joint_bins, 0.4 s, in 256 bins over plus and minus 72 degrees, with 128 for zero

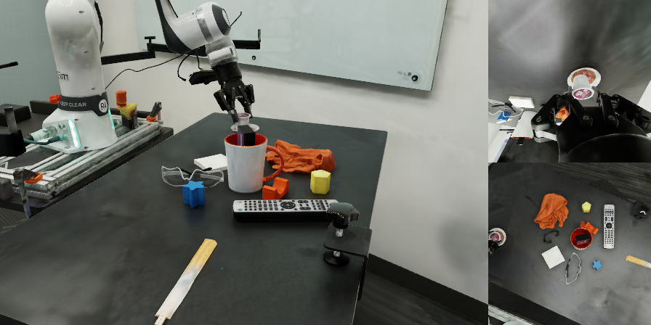R joints 40 9 -1 -149 -69 152 131, 365 245 49, 40 -21 -89, 47 88 0, 51. Camera 756 -859 387, -30 87 -38, 94 33 0

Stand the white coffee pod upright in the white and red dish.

128 128 128 128 128 128 128 31
